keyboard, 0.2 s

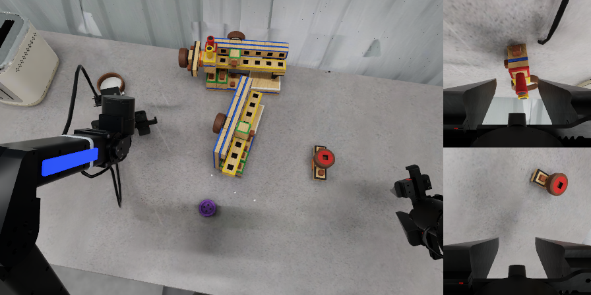R 359 575 110, 2 91 42, -27 -40 88, 48. L -257 679 339, -25 76 60, -95 -8 -29, 54. Camera 757, 0 93 37, 100 0 0

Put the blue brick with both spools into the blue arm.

R> z2 L> a3 f13 w5 i1 q3 l1 x1
